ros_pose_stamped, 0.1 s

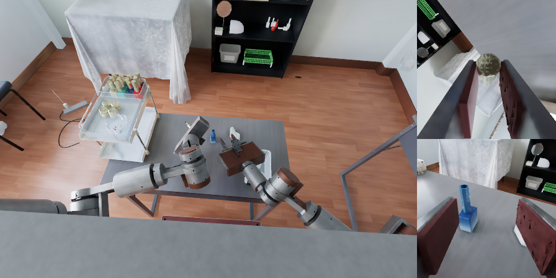R 498 -51 99, 86 41 -30, 44 -90 1, 45. L 530 97 107, 72 10 -68, -60 58 -55, 16. Base. Head 3 58. Camera 61 2 790, 53 3 -85, 6 -100 0
right_pose: {position: {x: 0.4979, y: -0.0506, z: 0.0988}, orientation: {x: -0.786, y: -0.183, z: -0.576, w: 0.129}}
right_gripper: {position: 0.0446}
left_pose: {position: {x: 0.5296, y: 0.0965, z: 0.1067}, orientation: {x: -0.438, y: 0.806, z: -0.139, w: 0.373}}
left_gripper: {position: 0.0161}
base: {forward: 0.0000, left: 0.0000, turn_left: 0.000}
head: {pan: 0.052, tilt: 1.012}

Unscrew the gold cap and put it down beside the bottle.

right_pose: {position: {x: 0.4978, y: -0.0505, z: 0.0988}, orientation: {x: -0.786, y: -0.182, z: -0.576, w: 0.128}}
left_pose: {position: {x: 0.5330, y: 0.0980, z: 0.0968}, orientation: {x: -0.379, y: 0.833, z: -0.109, w: 0.387}}
left_gripper: {position: 0.0113}
base: {forward: -0.0001, left: 0.0000, turn_left: 0.000}
head: {pan: 0.051, tilt: 1.011}
